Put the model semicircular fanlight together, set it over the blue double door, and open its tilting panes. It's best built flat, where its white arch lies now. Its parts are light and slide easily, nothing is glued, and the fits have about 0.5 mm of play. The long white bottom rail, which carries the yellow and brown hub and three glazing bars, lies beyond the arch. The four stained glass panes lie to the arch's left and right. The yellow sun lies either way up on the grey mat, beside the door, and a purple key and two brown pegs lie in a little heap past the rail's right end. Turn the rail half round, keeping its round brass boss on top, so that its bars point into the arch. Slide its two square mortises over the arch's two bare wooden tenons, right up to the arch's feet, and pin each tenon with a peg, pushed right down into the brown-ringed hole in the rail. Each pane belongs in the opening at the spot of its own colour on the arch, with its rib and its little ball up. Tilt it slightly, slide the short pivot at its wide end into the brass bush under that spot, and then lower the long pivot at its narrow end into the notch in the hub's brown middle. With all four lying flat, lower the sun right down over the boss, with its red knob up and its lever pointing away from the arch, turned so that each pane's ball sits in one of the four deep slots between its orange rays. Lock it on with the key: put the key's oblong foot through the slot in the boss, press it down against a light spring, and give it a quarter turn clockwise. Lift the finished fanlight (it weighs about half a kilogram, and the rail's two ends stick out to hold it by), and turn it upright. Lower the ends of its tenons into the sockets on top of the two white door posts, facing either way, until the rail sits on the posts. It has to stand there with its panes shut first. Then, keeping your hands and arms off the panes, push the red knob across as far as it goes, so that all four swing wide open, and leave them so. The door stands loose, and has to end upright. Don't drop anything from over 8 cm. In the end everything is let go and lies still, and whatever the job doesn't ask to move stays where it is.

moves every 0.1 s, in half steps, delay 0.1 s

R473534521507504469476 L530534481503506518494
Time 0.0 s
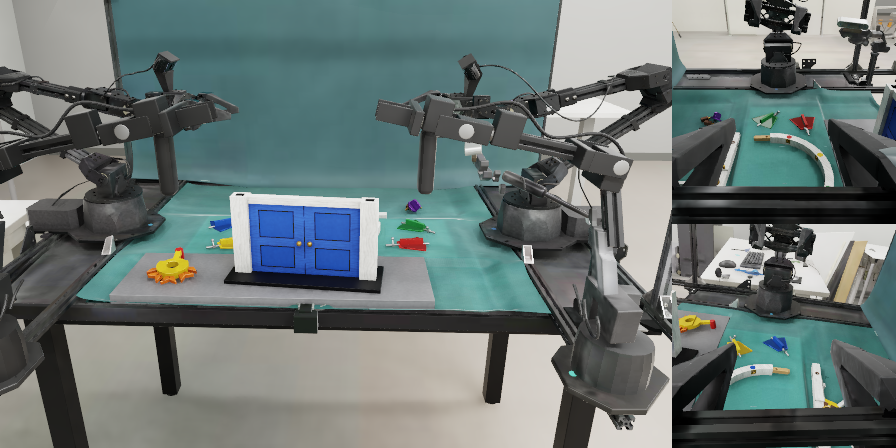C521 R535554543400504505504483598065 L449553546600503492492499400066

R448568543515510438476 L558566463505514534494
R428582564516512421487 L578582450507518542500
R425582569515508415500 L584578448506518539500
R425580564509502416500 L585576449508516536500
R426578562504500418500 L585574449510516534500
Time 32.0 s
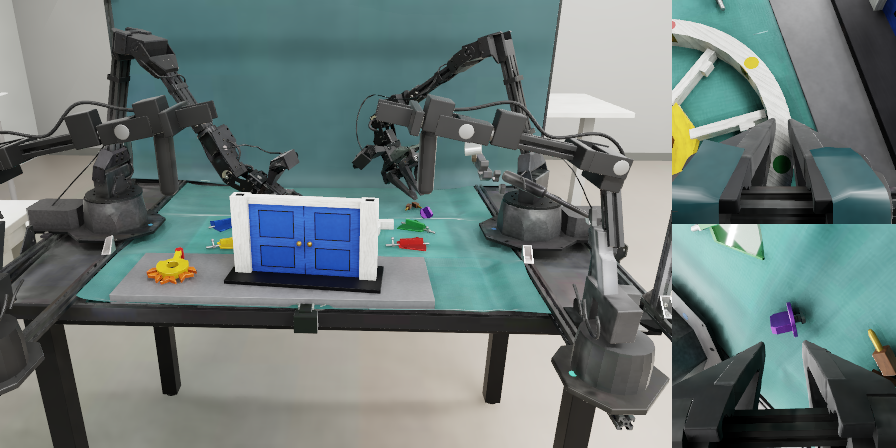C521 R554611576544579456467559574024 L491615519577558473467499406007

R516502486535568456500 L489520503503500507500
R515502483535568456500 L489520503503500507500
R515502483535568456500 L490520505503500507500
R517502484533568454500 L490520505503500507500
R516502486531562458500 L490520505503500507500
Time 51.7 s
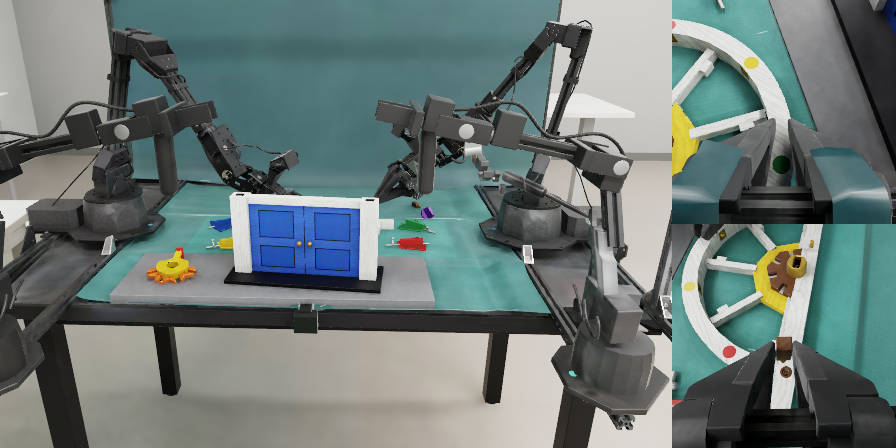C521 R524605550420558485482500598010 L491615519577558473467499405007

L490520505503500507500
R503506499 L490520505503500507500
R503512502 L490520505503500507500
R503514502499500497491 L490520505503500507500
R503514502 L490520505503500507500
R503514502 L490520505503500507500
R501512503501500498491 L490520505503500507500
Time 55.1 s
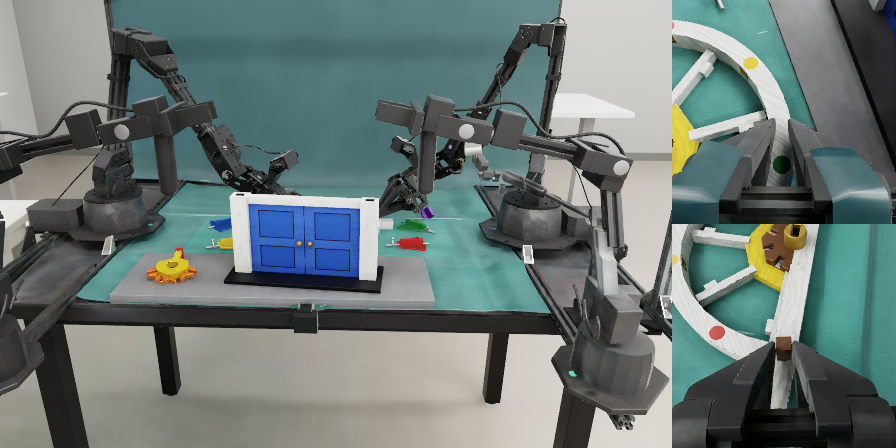C521 R525613550421560486482500598009 L491615519577558473467499406007

L488520504503500507500
L488520504503500507500
R500502500500500500515 L493472503502500504531
R500502500500500500515 L499426502502500501531
R500502500500500500511 L473422528500496500518
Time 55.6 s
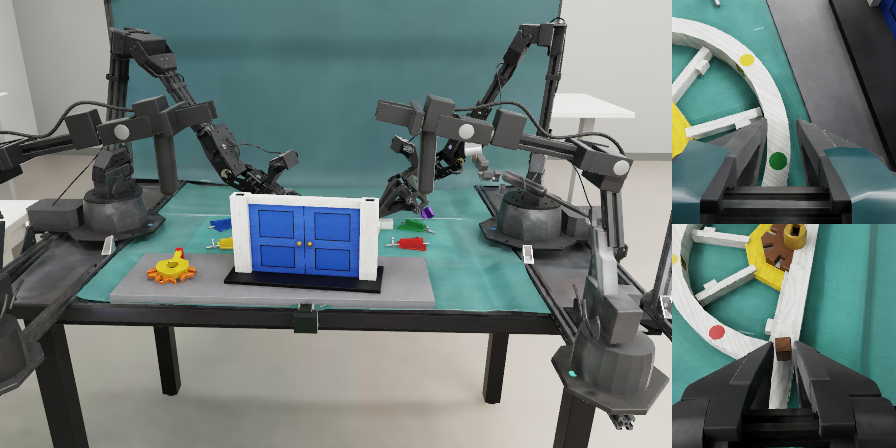C521 R525614550421560486482500598022 L489613519575561473467498406035

L450432554500492496500
R511474502 L423462579502486497500
R524450503 L410480592503482499500
R526412507 L404486594501480498500
R526390511 L403488593501478498500
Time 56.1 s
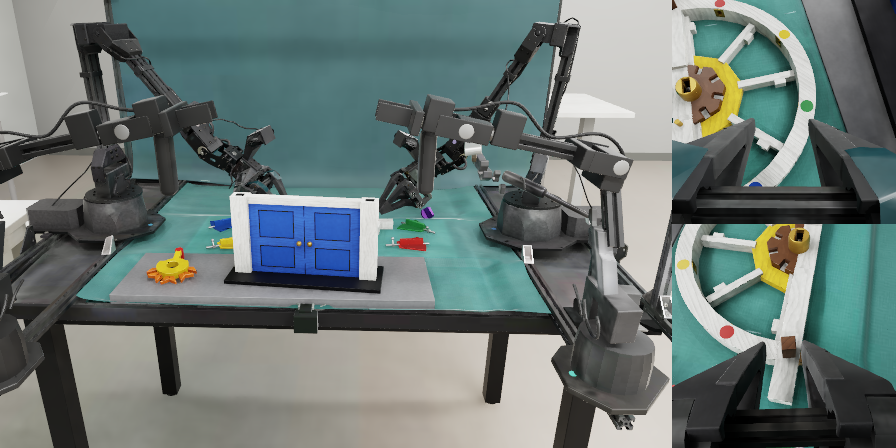C521 R527608550422560485482502598023 L475604531577560479474499403037

R529430544526522495500 L407492586500476496500
R533476579550546488500 L414494578500476496500
R538512591554558477500 L428498566500478496500
R527514555532540482500 L459500540499486497500
R513506525512518491500 L484502518
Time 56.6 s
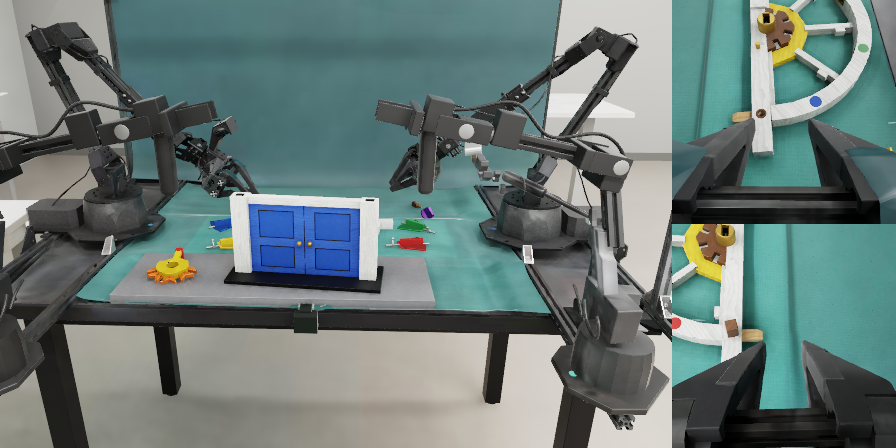C521 R535600561427566518507481598023 L457602548581558492490499400037

R504498509503506499500 L497502505
R500496504 L500502504
R500496504 L500502504
R498498503 L500502504
R498498503 L501502506
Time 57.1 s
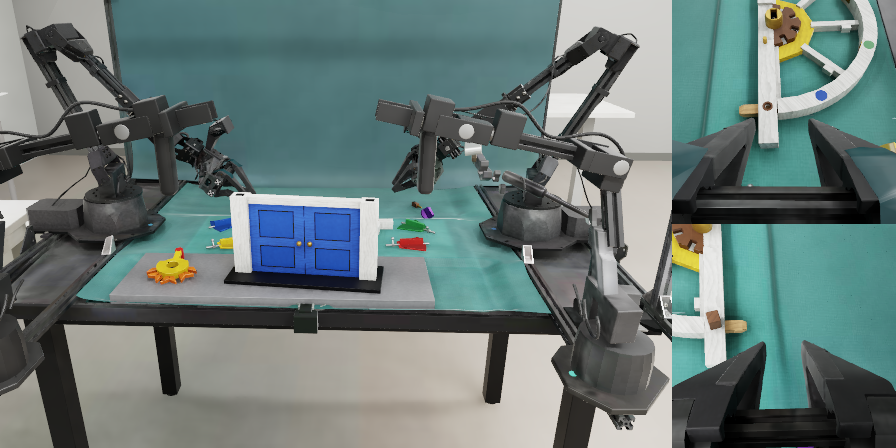C521 R536601563430567524511477597023 L456602549582557492491499400037

L500502504
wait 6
R497496501
hold
hold
hold
hold
R512506526512520484500
R514506530513522482500
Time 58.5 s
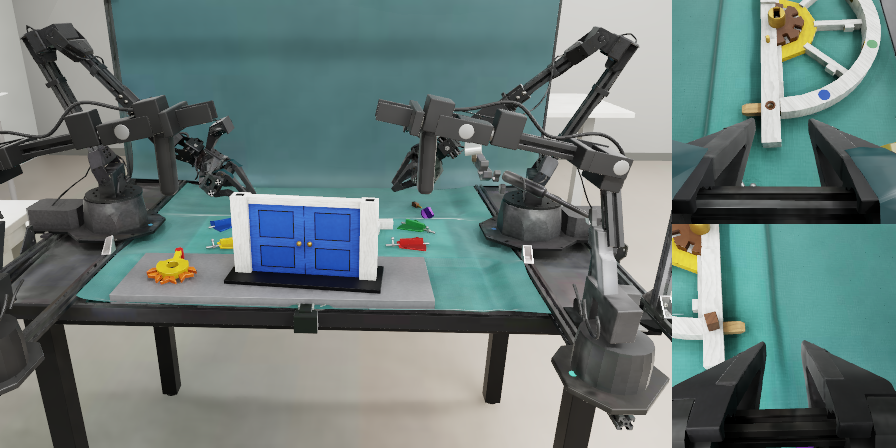C521 R536600566432568529515474595023 L456602550582557493492499400037

R528516543518536467500
R534518552515546453500
R538518561513554440500
R536516553497556437500
R534516547485558437500
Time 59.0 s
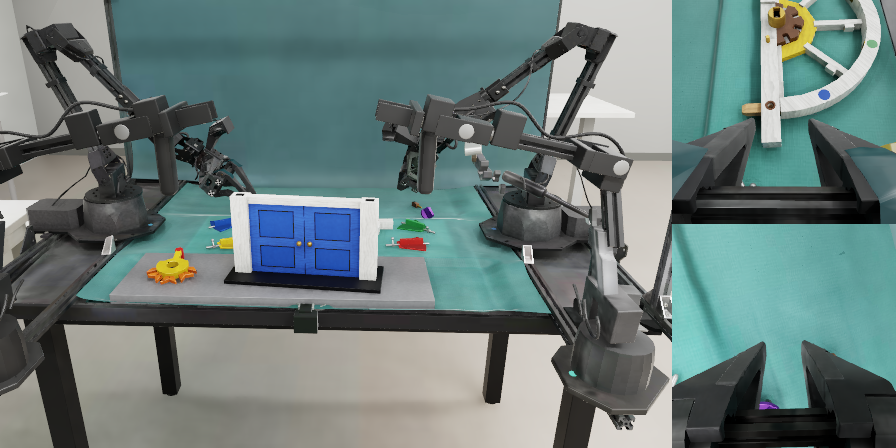C521 R543604576469580551532458585023 L456602550582557493492499400037

R532514543473560441500
R533512542465562446500
R531510538456560454500
R527508536449560461500
R527506533439558469500
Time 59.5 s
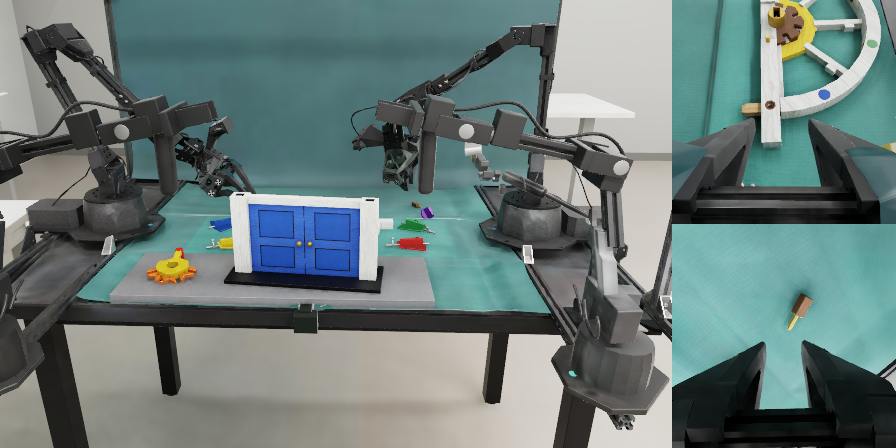C521 R549607586527592529550460577023 L456602550582557493492499400037

R525504532435554476500
R521502527436546486500
R516498524439540495500
R511496516448530501500
R508494514457524501500
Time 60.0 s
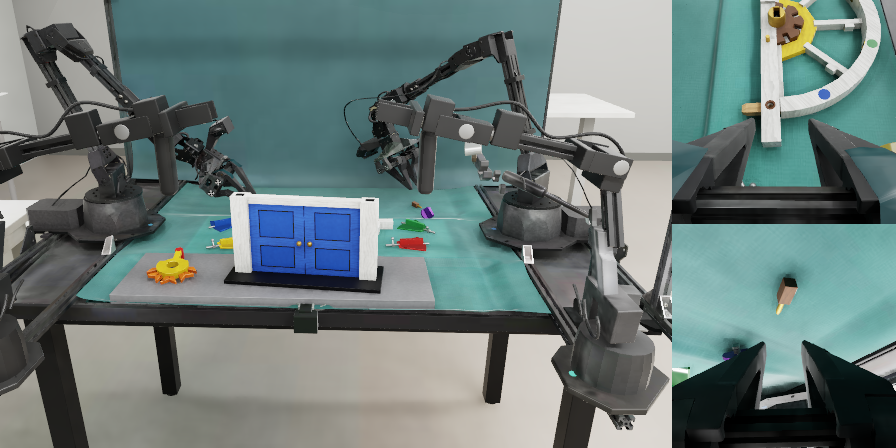C521 R554610593542587472573487568023 L456603549582557493492499400037

R505492508471514501500
R502492504482510503500
R498492499491504504500
R499490497
R499490497
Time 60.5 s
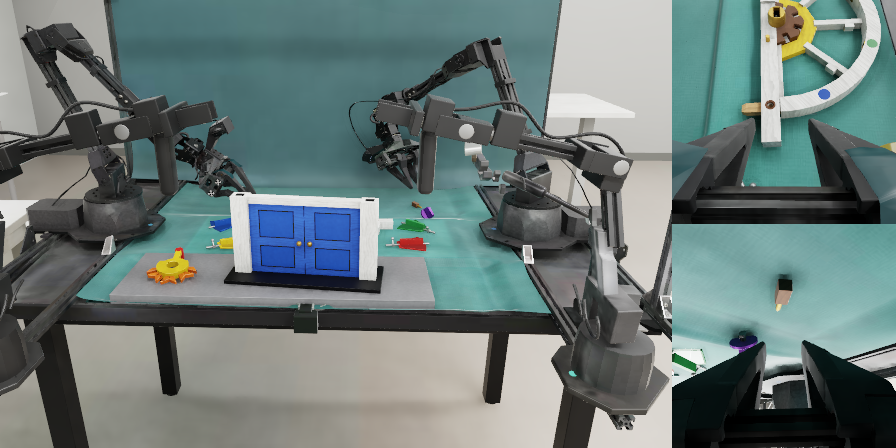C521 R555610595537580453580499561023 L456603549582557493492499400037

R501490498
R501490498
R501490498
R501490498
R501490498
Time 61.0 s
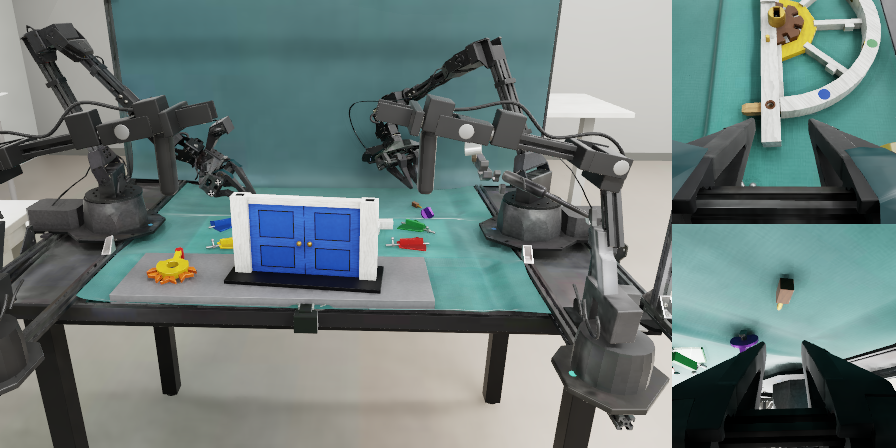C521 R554610595537580452579499561023 L456603549582557493492499400037

R501492498
R500494500
hold
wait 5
R503522499
R503536499
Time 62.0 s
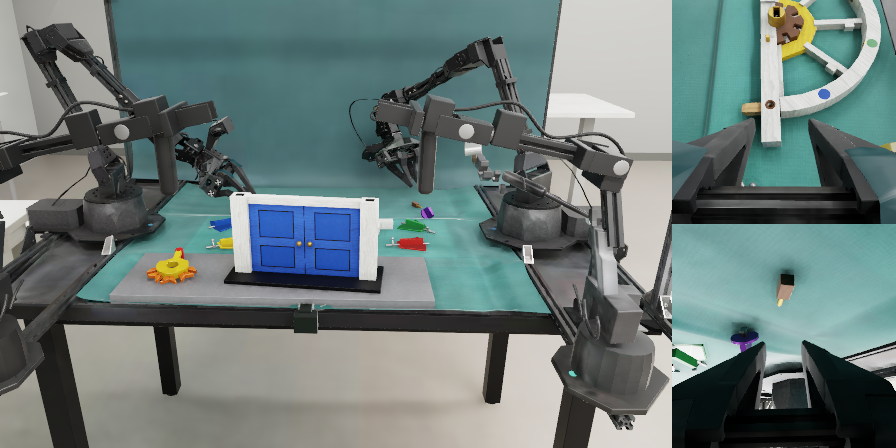C521 R554609595537580453579500561023 L456603549581558493492499400037

R504544500
R506544499
R506542499
R506538499496498495500
R504534498
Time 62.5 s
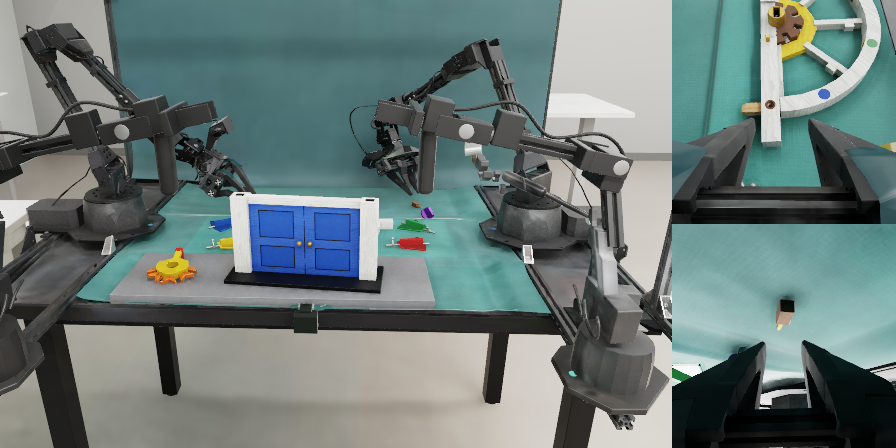C521 R554615595536581454579500561023 L456603549581558493492499400037

R505528496
R504526498
R505528496
R503530495
R503526495
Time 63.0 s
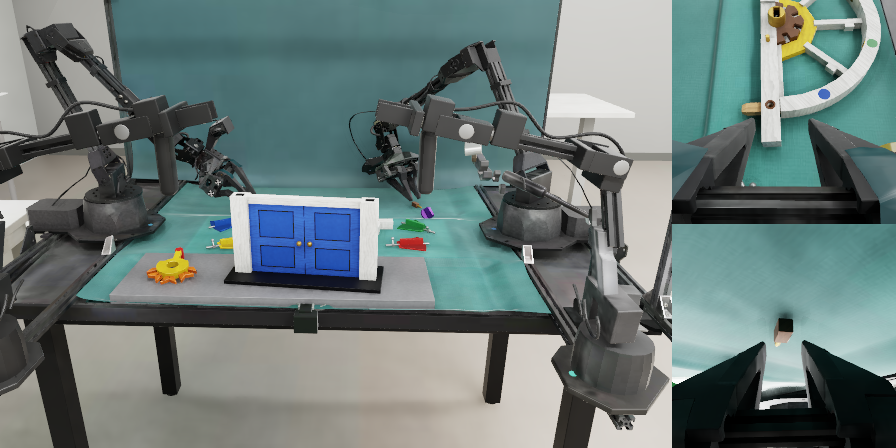C521 R555619595537581454579500562023 L456603549581558493492499400037

R503518495
R503514495
R503512495
R503512495
R503512495
R502510497
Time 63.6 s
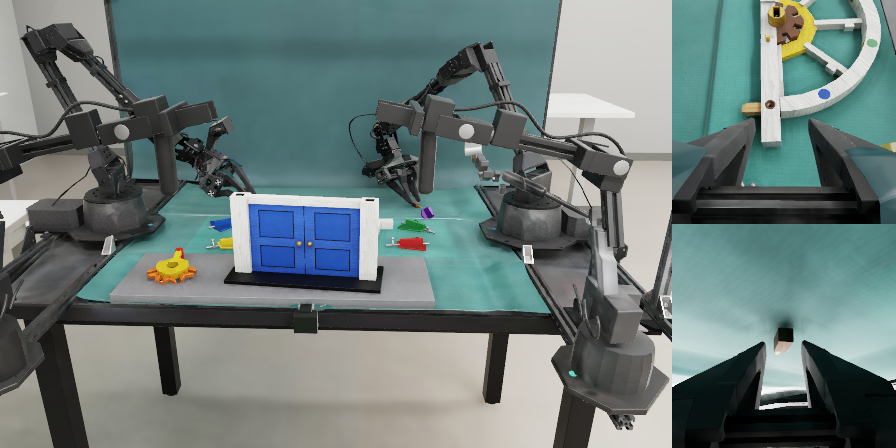C521 R555621595537580453579499562023 L456603549581558493492499400037

R501506498
hold
hold
hold
hold
R500500500500500500477
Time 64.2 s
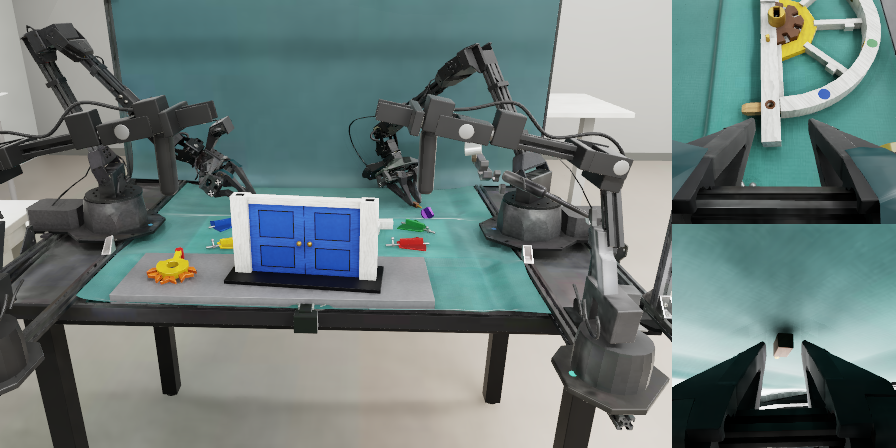C521 R555622595538580453579499562023 L456603549581558493492499400037

R500500500500500500477
R500500500500500500489
R500500500500500500490
R500500500500500500490
R500500500500500500490
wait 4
R500472500
R500444500
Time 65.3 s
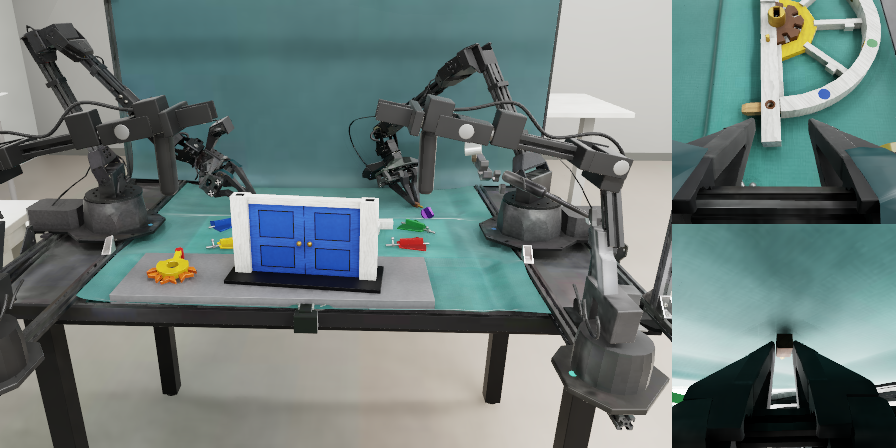C521 R555622595538579453579499562010 L456603549581558493492499400037

R499406502
R495376509
R471390498503492521490
R452414487502486539490
R420448469498474560490
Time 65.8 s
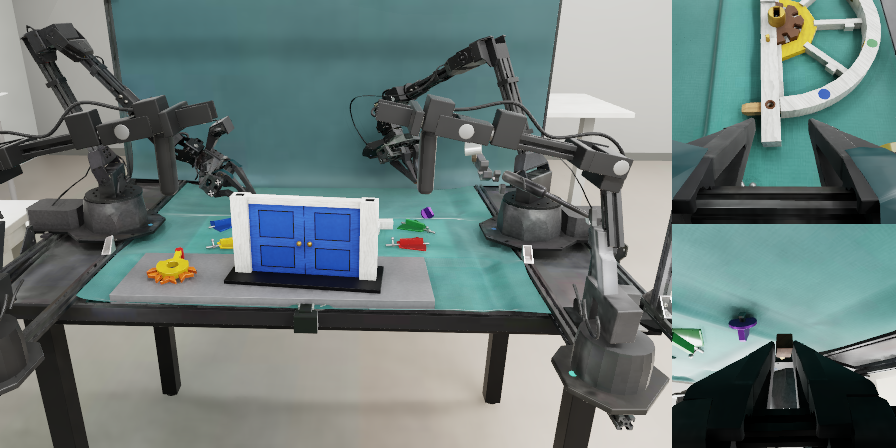C521 R554603593534581452576507565010 L456603549581558493492499400037

R398470456498466576490
R385484446499464582490
R383488442499464582490
R381486441502466581490
R380486440503466582491
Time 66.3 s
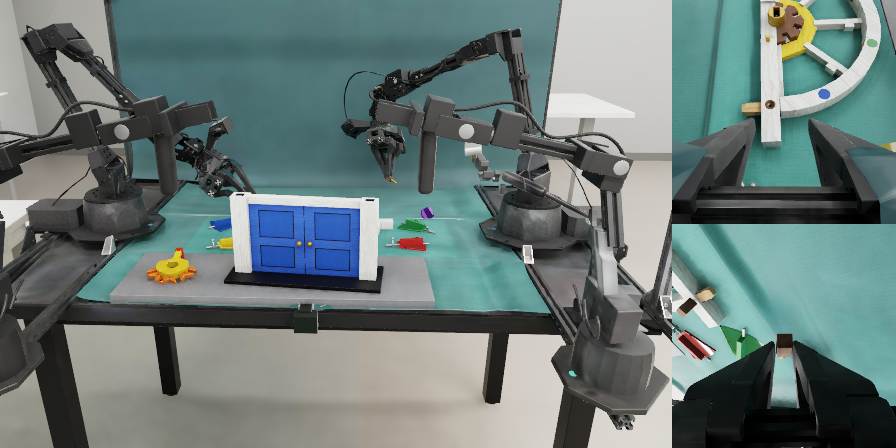C521 R533601584500589454544541580010 L456603549581558493492499400037

R376484438507468577491
R375484439509472574490
R375482439512474571491
R378482439515478568491
R378482439518480563491
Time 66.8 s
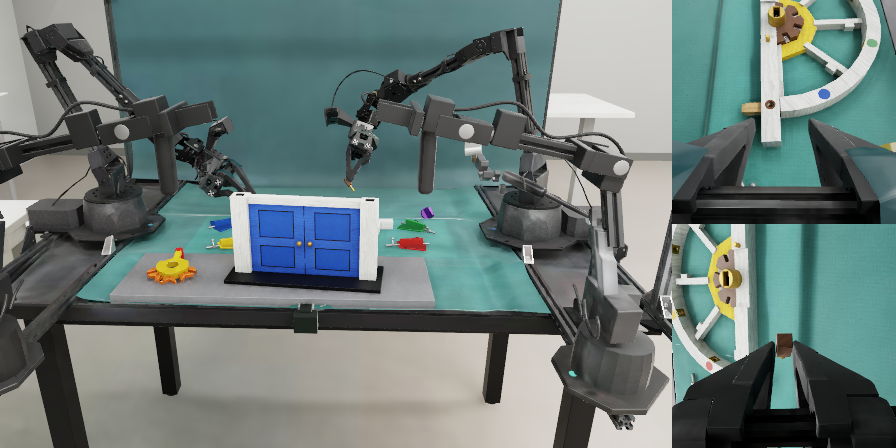C521 R507600572463582456496546589010 L456603549581558493492499400037

R378486439520482559491
R378490439523486554491
R381494438524488552491
R381492438527490547491
R380488443528494546491
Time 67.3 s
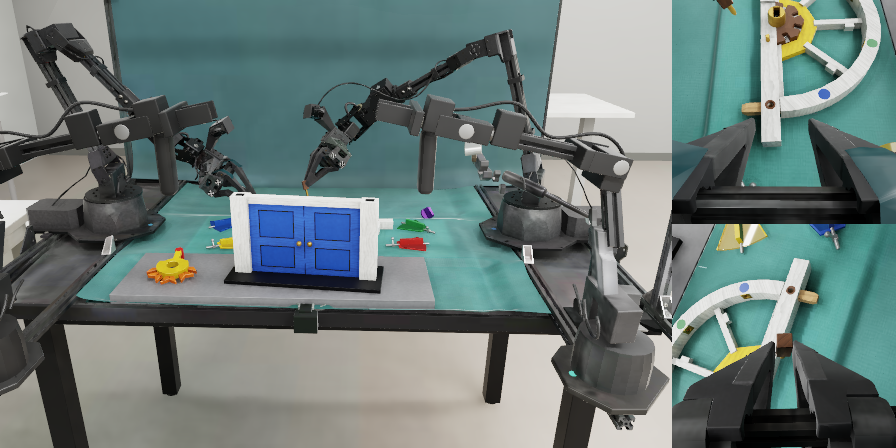C521 R482599559437568462466520592010 L456603549581558493492499400037

R404498457521496534491
R431510471513500525491
R461518487504502512491
R478520498500504507491
R485510498
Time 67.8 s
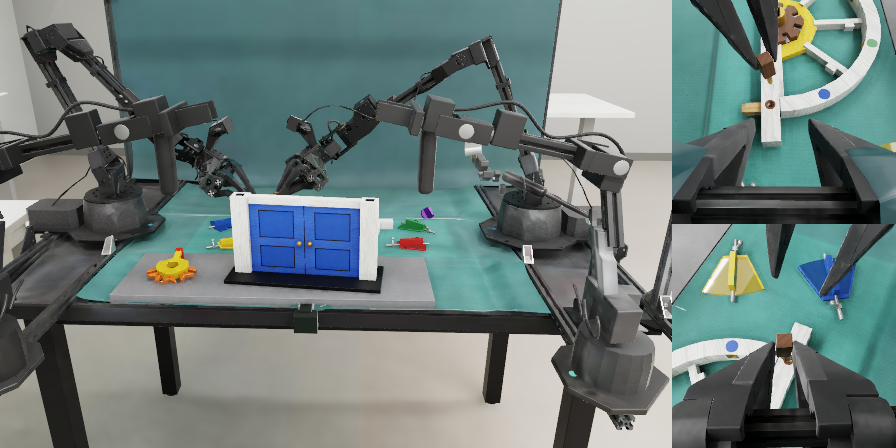C521 R468603552426560468461501592010 L456603549581558493492499400037

R489504495
R491498495
R491494495
R493492496
R494492494
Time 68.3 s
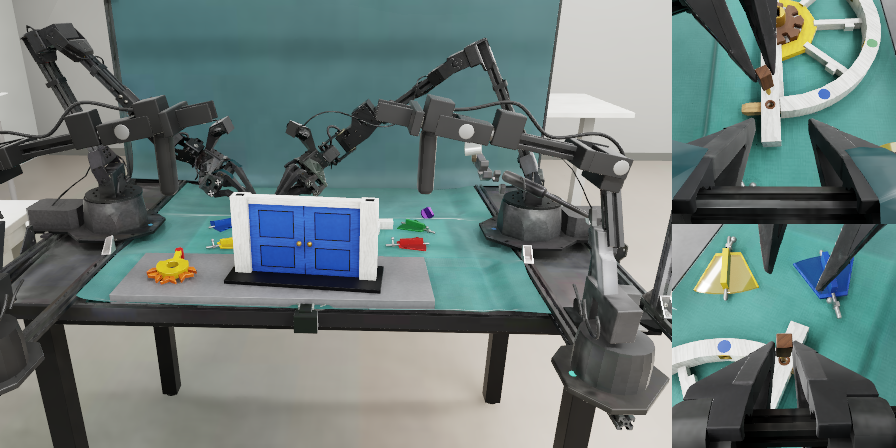C521 R467605552426559469462500592010 L456603549581558493492499400037

R493490496
R493492496
R494492494
R496494495
R497494498
R497494498
R497494501
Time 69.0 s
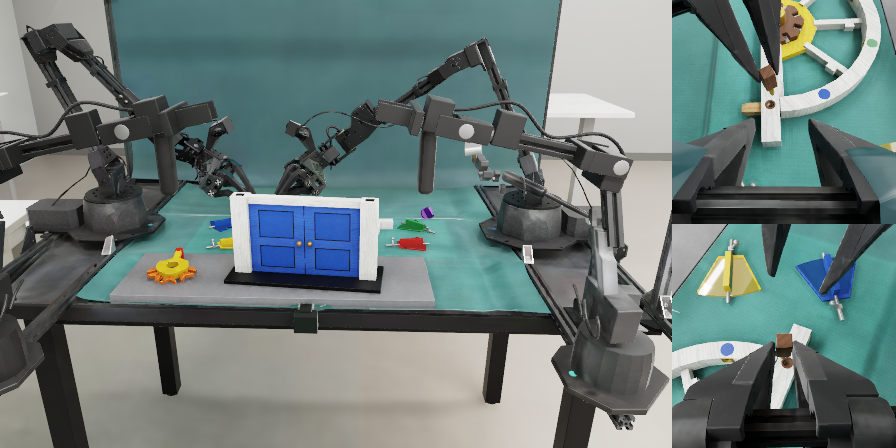C521 R467605551425558468462501592010 L456603549581558493492499400037

R497496501
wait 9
R500506500501500498491
R500512500503500495491
R502516501
R500518500503500495491
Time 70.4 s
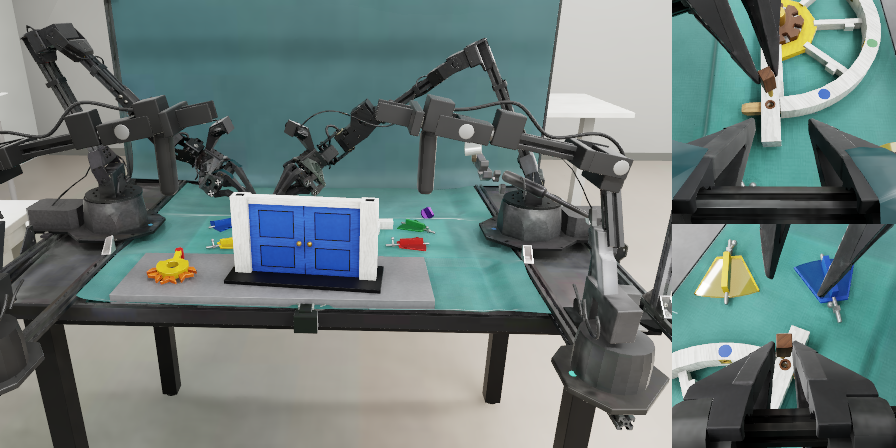C521 R466605552426559469461500592010 L456603549581558493492499400037

R502520501503500495491
R501518503501500494491
R499512502
R500508500
R502504501
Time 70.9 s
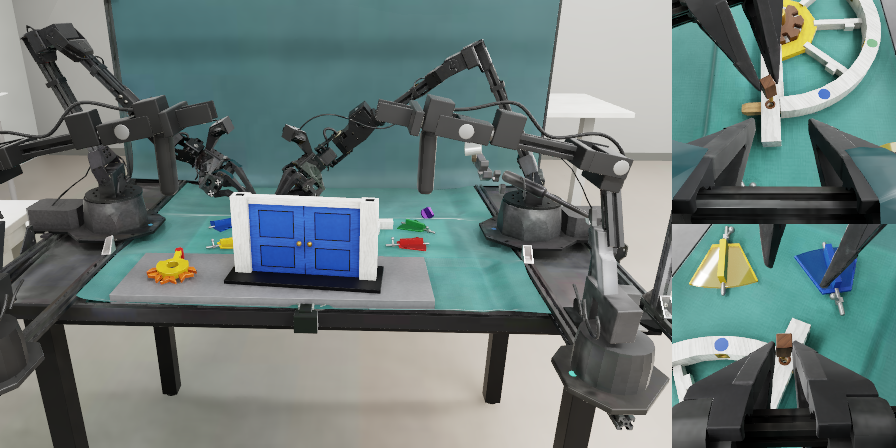C521 R466608552428562470461499592010 L456603549581558493492499400037

R503506499
R502506501
R502506501
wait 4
R502504501
R500504500
R500508500
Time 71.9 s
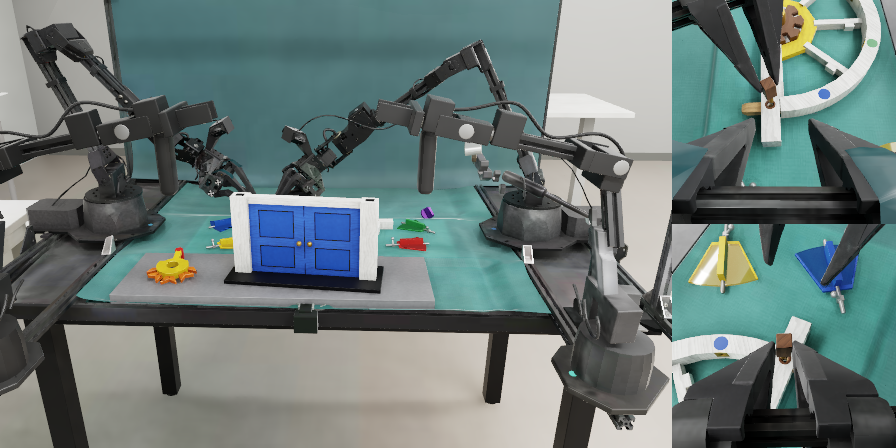C521 R466609552428562470461500592010 L456603549581558493492499400037

R503510499
R503510499501500498491
R503514499
R503516499
R504520498
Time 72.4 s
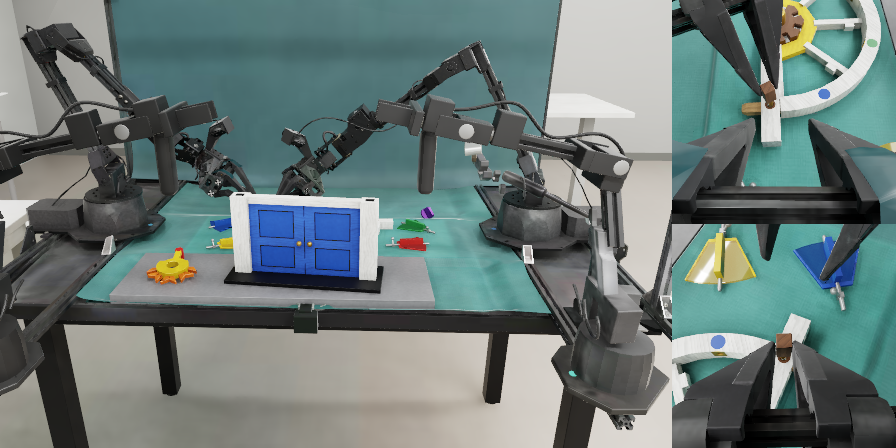C521 R466610552428563470462500592009 L456603549581558493492499400037

R504518498
R504516498
R504516498
R506520499
R506516499
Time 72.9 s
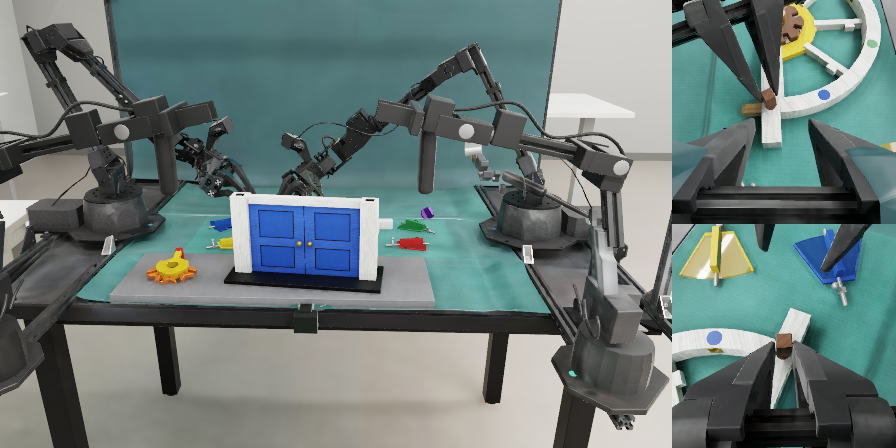C521 R466613552428562470462500592009 L456603549581558493492499400037

R507514497
R507510497
R506506499
R507508497
R507508497
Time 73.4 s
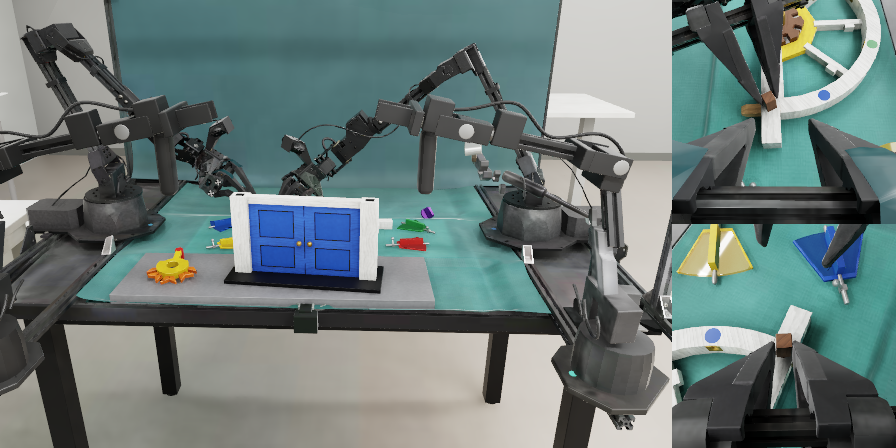C521 R466614552428562470462500592009 L456603549581558493492499400037

R506506499
R504506498
R505506496
R503504499500500500519
R500500500500500500519
R497498501500500500514
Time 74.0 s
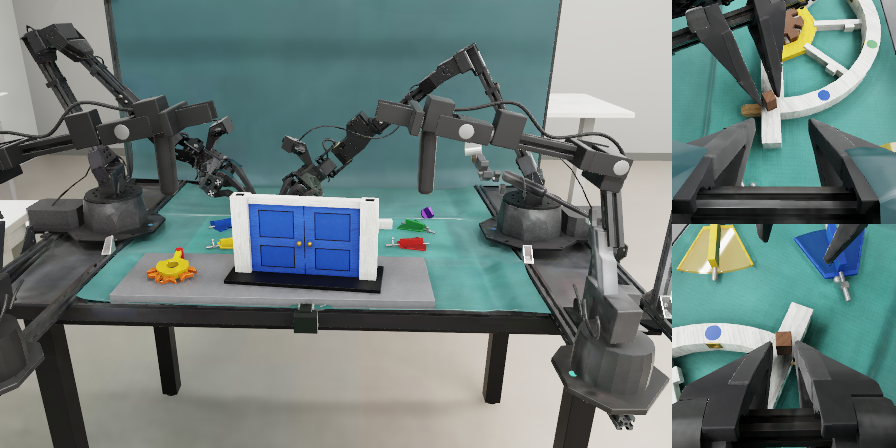C521 R466614552428562470462500593019 L456603549581558493492499400037

hold
R509472505
R520446510
R526404511
R522366518500502504500
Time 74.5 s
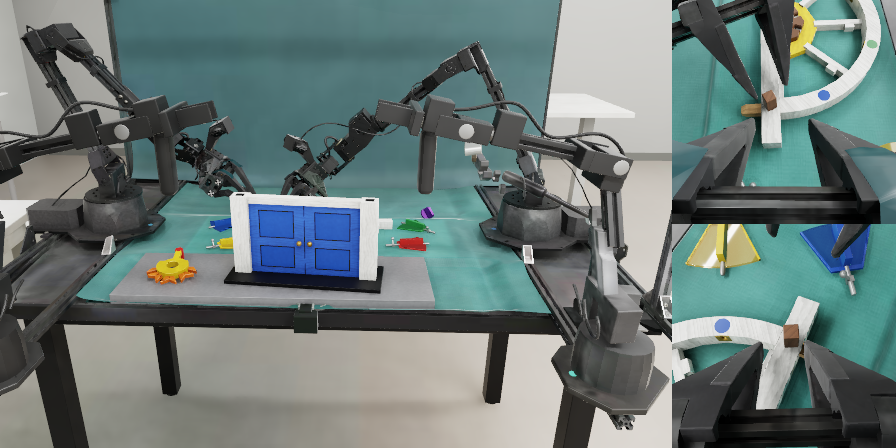C521 R469612551430564469461502592027 L456603549581558493492499400037

R557402500494506487500
R593454480487508468500
R616490464487506457500 L504518505501498498500
R620500459491506454500 L507538507501496498500
R618500453496508453500 L510550511498494499500
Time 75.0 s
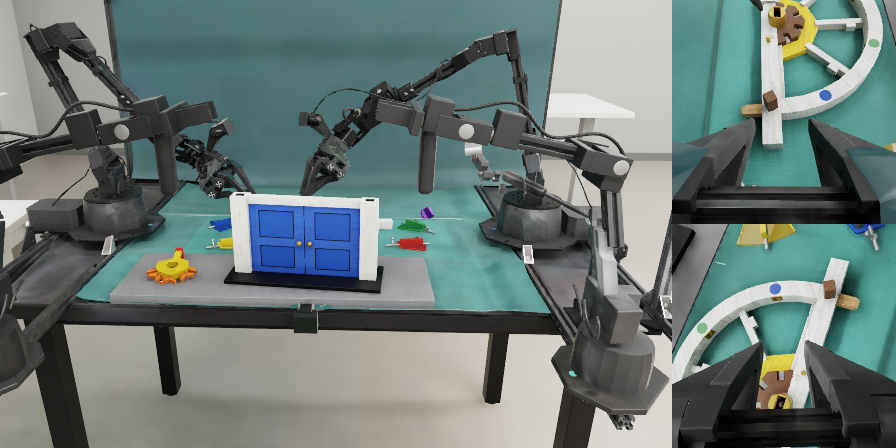C521 R486601547443575466469519593027 L456604550582557493492500400037

R620502450501508453500 L509554512498492499500
R620506450508508453500 L509550512499492497500
R621508453512508454500 L510548511499492497500
R620508454520506456500 L509536505
R620510454525504459500 L509526501
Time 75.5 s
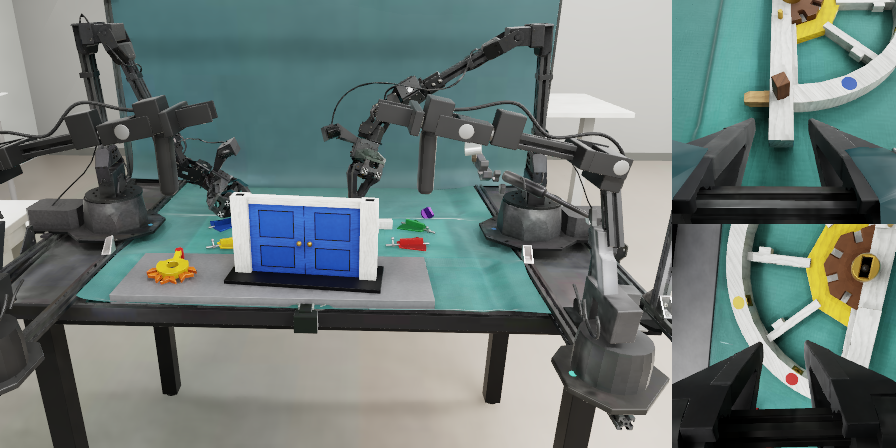C521 R514604536474592471487527596027 L459616552582556497497499400037

R612508459531500465500 L510514499
R604510461534498472500 L514508497
R583508472533494481500 L514502497
R566506477530492486500 L512498496
R543504487520494491500 L508500495
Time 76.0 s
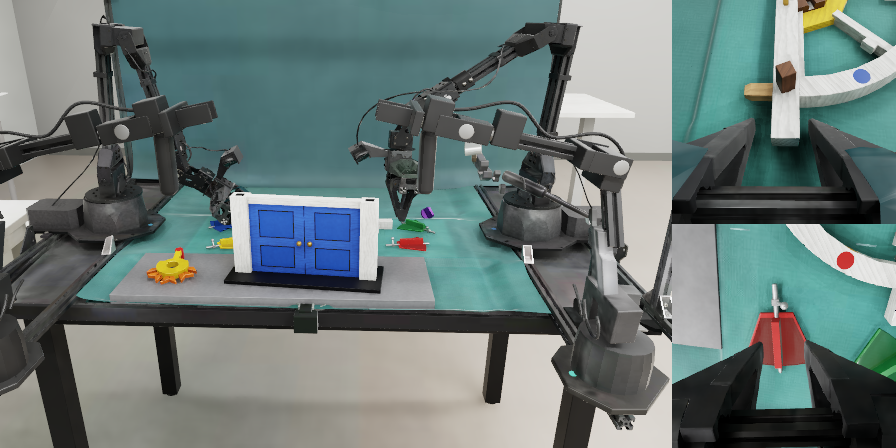C521 R538607526498600492493507599027 L460619553582557498498499400037

R528502494515496495500 L505498496
R510500499507500500500 L503498495
L502498497
R496498502 L503498495
R496498502 L502500497
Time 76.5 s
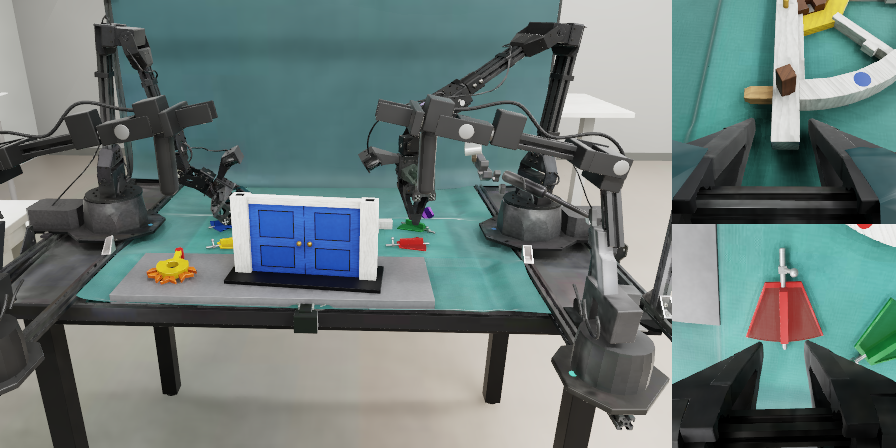C521 R544607524502600500491500600027 L461619553583556498498499400037

R496498502 L502498497
R496500502
R496500502
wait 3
R497520501 L500500500500500500475
R496536500 L500500500500500500475
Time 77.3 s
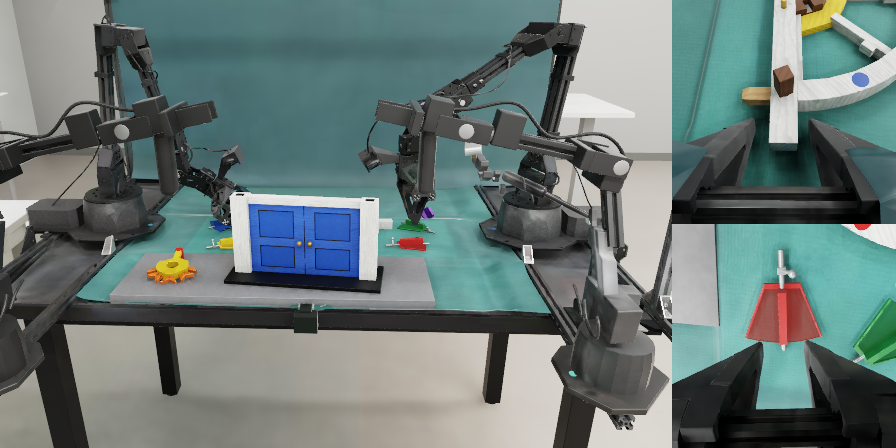C521 R543607524501600500491500600027 L461619552583556498498499400032

R500542500 L500500500500500500485
R502538501 L500500500500500500494
R503534499 L500500500500500500494
R504530500 L500500500500500500494
R504526500 L500500500500500500504
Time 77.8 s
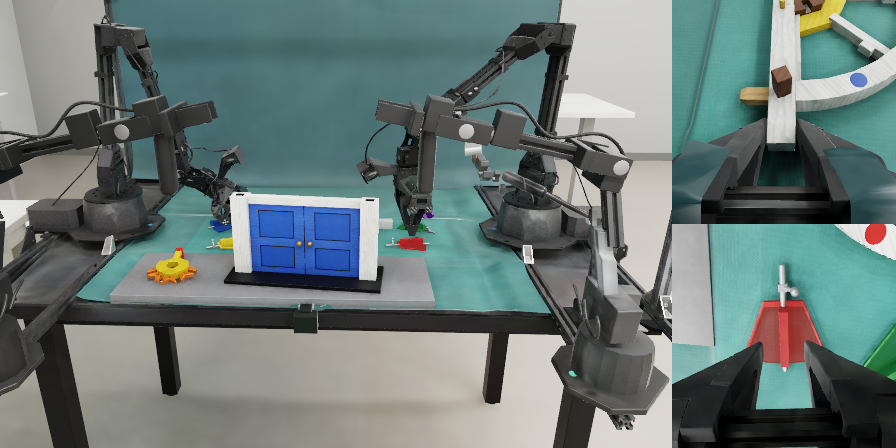C521 R542614524500600500491500600027 L461619552583556498498499400019

R504518500
R504518500
R504520500
R506522501
R506520501
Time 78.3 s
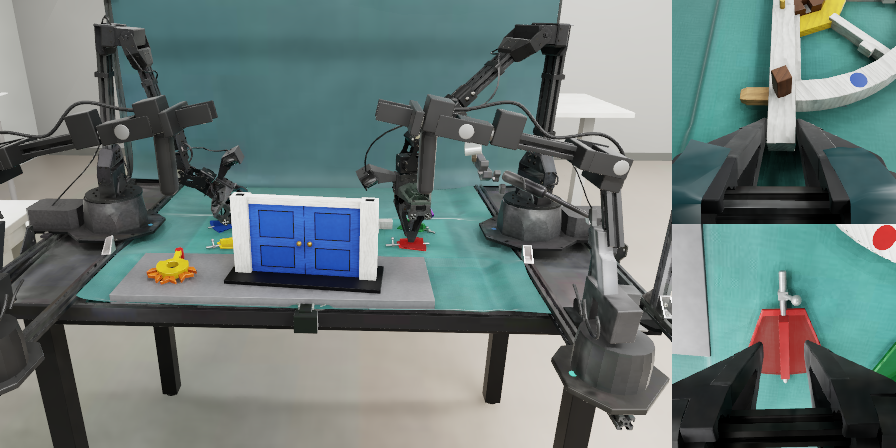C521 R542617524500600500491500600027 L461619552583556498498499400019

R506514501
R506510501
R506508501
R504506500
R506506501
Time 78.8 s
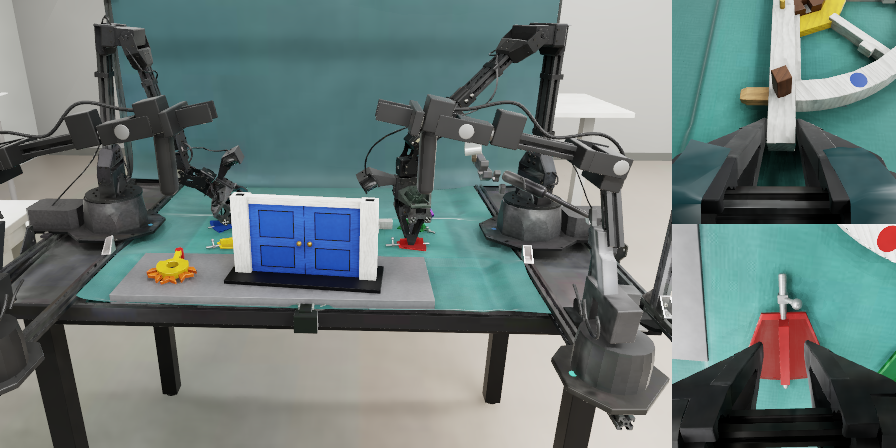C521 R542619524500600500491500600027 L461619552583556498498499400019

R504504500
hold
hold
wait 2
R502500501500498500473
R502500501500498500473
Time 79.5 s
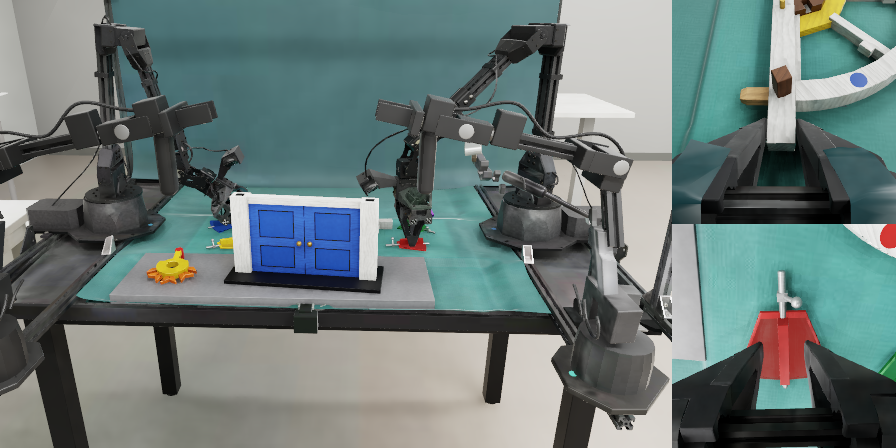C521 R542619524501600500491500600020 L461619552583556498498499400019

R500500500500500500486
R500500500500498500494
R500500500500500500494
R500500500500500500494
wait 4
R500472500
R498446499
R487412502501504503494
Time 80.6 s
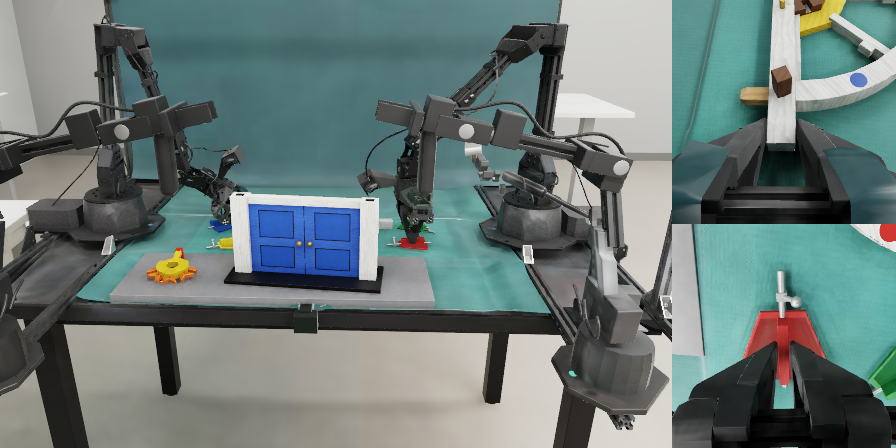C521 R544618525503600501491499600006 L461619552583556498498499400019

R472390504500506507494
R436418524500524514494
R404452544502542520494
R383474560504550524494
R377482563504550524494
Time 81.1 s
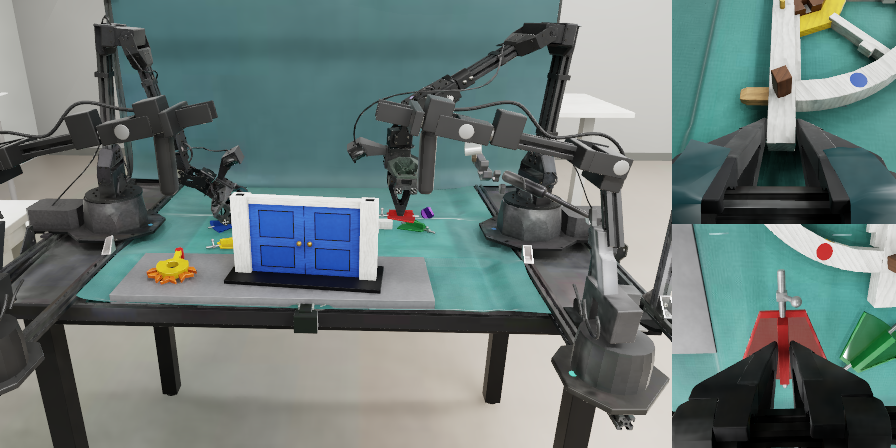C521 R534604529498600502508498600006 L461619552583556498498499400019

R376482560504546524494
R375482561503544525494
R409500545502530520494
R441516527502516515494
R468522511501506510494
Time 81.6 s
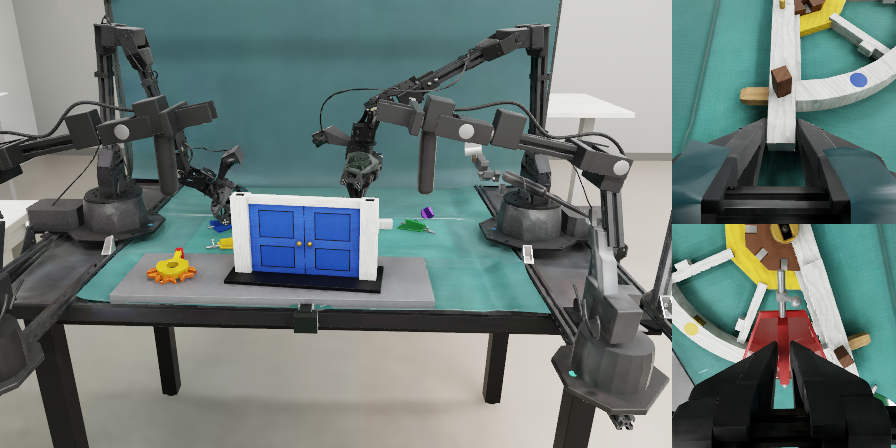C521 R513605540487599507538499592006 L461619552583556498498499400019

R479522503500502507494
R487516502
R492510502
R493500503
R495496504
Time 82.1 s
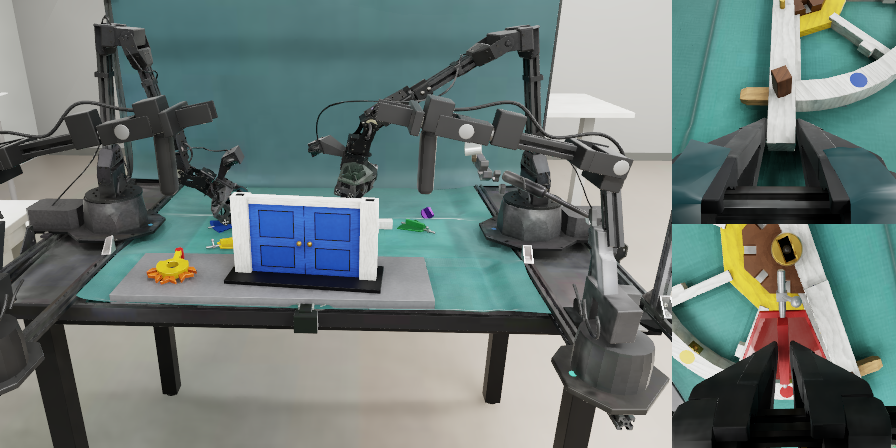C521 R511611541484598507539500592006 L461619552583556498498499400019

R493492503
R493492503
R493492503
R493492503
R496494502
R496494502
R497494501
R498494499
R498494499
R498494499
R497494501
R498496499
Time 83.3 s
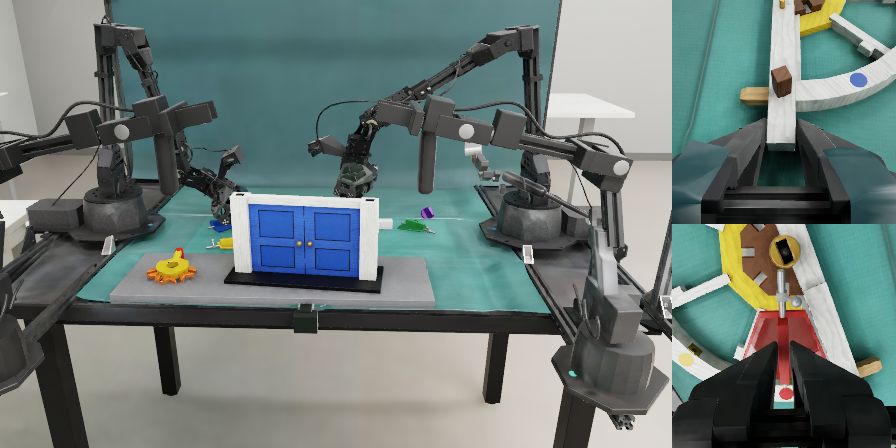C521 R510610541484598507540500592006 L461619552583556498498499400019

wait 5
R498508499
R498514499500502500494
R500514500
R504520500
R507528500
